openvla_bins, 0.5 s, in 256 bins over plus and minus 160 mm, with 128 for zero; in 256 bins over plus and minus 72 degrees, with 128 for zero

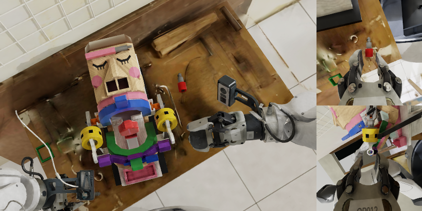R 71 59 898, -99 11 4, 10 66 74, 33. L -200 228 1071, 52 19 84, 7 96 -26, 35. Camera 1114, 0 -26 -97

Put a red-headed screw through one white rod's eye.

128 128 128 128 128 128 68 130 129 131 128 128 128 74
